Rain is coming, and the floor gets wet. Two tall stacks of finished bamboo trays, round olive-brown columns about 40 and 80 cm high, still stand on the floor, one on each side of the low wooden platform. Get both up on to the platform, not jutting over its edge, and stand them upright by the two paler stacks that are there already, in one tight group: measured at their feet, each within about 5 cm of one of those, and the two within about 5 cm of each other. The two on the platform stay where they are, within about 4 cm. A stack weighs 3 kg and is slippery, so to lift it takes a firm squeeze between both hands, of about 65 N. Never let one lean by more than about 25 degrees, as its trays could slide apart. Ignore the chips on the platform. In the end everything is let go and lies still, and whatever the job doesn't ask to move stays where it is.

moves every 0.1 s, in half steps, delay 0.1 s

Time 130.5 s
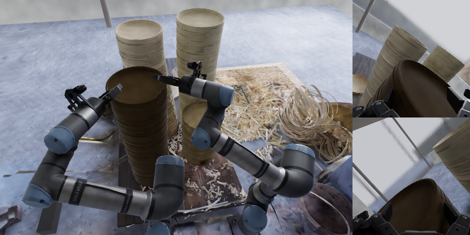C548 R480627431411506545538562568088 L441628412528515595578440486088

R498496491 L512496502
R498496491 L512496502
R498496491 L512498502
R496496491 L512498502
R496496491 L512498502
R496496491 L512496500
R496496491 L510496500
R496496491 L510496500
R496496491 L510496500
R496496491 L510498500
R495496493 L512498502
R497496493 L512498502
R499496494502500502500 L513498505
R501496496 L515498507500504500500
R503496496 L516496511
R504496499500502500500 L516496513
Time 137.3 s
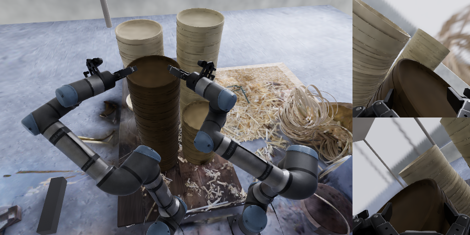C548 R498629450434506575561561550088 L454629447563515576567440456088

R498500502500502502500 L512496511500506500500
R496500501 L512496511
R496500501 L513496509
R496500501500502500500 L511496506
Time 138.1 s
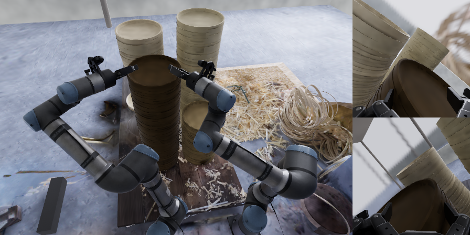C548 R499629451436506577563561548088 L455629449565515574566440454088

R494500499 L511496506
R494500499500500500500 L511496506500504500500
R496500501 L511496506
R496500501 L511496504
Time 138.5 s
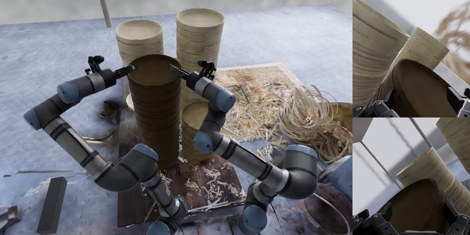C548 R499629451437506577563561548088 L455629450566515574566441454088

R496500501500502502500 L511496504
R496502501 L511498504500504500500
R496502499 L511498504
R494500499 L511498504
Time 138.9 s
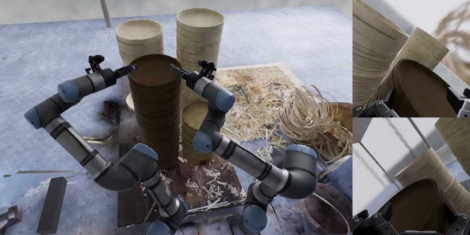C548 R499629452438506578564561547088 L455629451567515573565440453088

R494502499 L511498504
R492502498 L510496502
R493502496 L510496502
R493502496 L510496500
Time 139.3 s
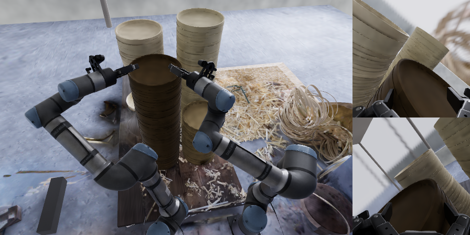C548 R500629452438505578564562546088 L456630451567515573565440453088

R493502496 L510496500
R493502496 L508496500
R493502496 L508496500
R493502496 L509496498
R493502496 L509496498
R493502496 L509496498
R493502496 L509496498
R493502496 L509496498
R493502496 L511496498
R493502496 L511496498
R493504496 L511496498
R493504496 L511498498
R493506496 L511500498
R493508496 L511502498
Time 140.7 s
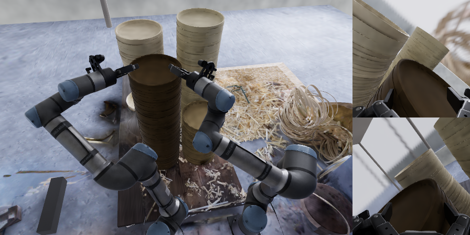C548 R500629452438505578564562546088 L455630452567515573565440453088

R493510496 L511504498
R493510496 L511504496
R495510497 L511504496
R495510497 L511504496
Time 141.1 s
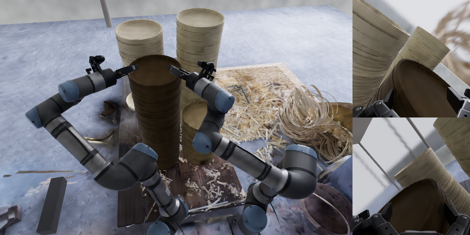C548 R499630452438505578564562546088 L455631452567515572564440453088

R495510495 L511502496
R495508495 L511502496
R495508497 L511502496
R495510497 L509504498
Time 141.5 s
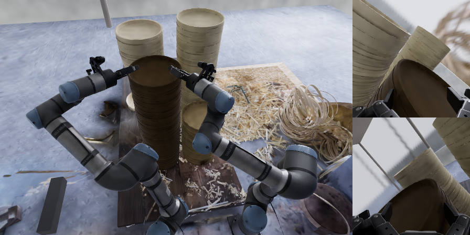C548 R500631452438505578564562546088 L455632452567515573564440453088

R494510499 L507506497
R494512499500500498500 L505506497
R496512501 L502508498
R496512501 L502508498
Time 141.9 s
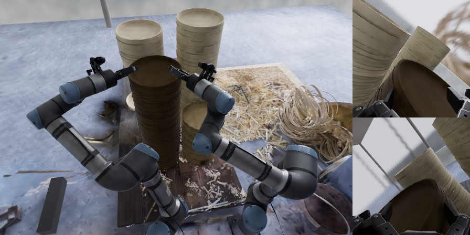C548 R500631452438504578563562547088 L455632452567515573565440453088

R496512501 L502506498
R498510502 L500504498
R500508502 L498504500
R502506502 L496502499
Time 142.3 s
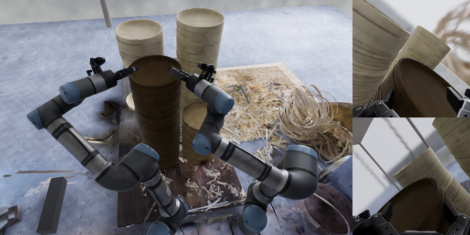C548 R500631452438505578564561547087 L455632452567515573565440452088

R504506501 L496502499
R508504502 L494502501
R510502502 L492502500
R512500502 L490502500
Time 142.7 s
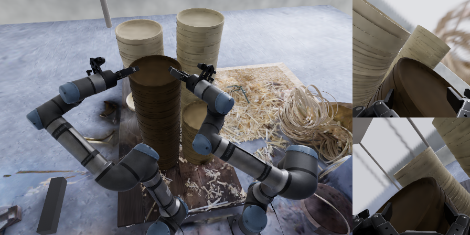C548 R500632452438505578564561547087 L455633452567515572565440452088

R512500502 L490500500
R512500502 L487502501
R510500502 L489502502
R508500502 L491502502
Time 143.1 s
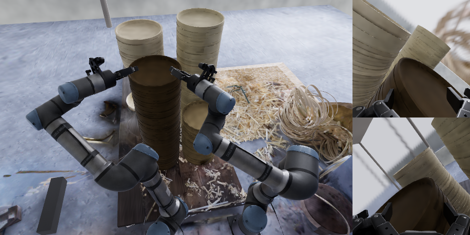C548 R501632452438505578564561547087 L454632452567515572565441452088

R506502501 L494502501
R504502501 L496502501
L496502501
L496502501
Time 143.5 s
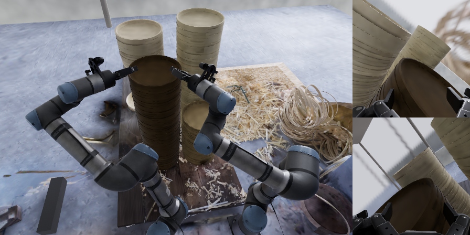C548 R501632452438505578564561547087 L454632452567515572565441452088

L496502501
hold
hold
hold
hold
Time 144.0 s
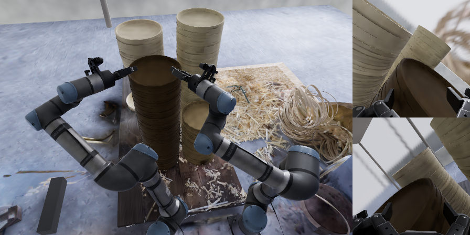C548 R502632452438505578564561547087 L453633452568515572564440452088

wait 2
R510494502 L493492496
R521490506 L483486494
R527488508 L477484491
R534486511 L472484488
R540486512 L469486483
R542488515 L466490479
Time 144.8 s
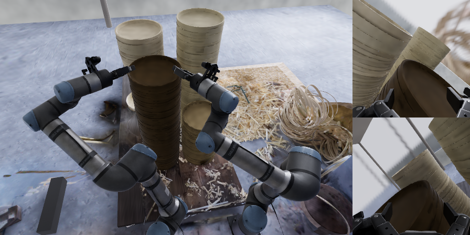C548 R504631453438505578564561547087 L451631451568515572564440452088

R546488516 L464490476
R546488516 L467490473
R548488516 L467490473
R546488516 L469490473
